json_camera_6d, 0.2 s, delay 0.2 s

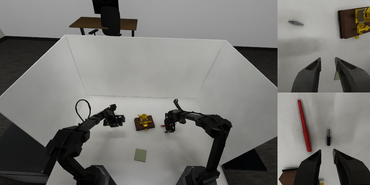R 224 285 969, -5 69 73, 4 73 -68, 24. L -138 237 880, 31 52 79, 95 -23 -22, 27. Camera 943, 3 -70 -72
{"right": {"position": [0.224, 0.285, 0.969], "rotation": [0.998, -0.001, 0.063, 0.044, 0.728, -0.684], "gripper": 0.024}, "left": {"position": [-0.138, 0.237, 0.880], "rotation": [-0.065, -0.821, 0.567, 0.948, -0.228, -0.222], "gripper": 0.027}}

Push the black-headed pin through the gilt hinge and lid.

{"right": {"position": [0.225, 0.290, 0.970], "rotation": [0.998, 0.000, 0.058, 0.040, 0.721, -0.692], "gripper": 0.025}, "left": {"position": [-0.138, 0.237, 0.880], "rotation": [-0.065, -0.821, 0.567, 0.948, -0.228, -0.222], "gripper": 0.026}}
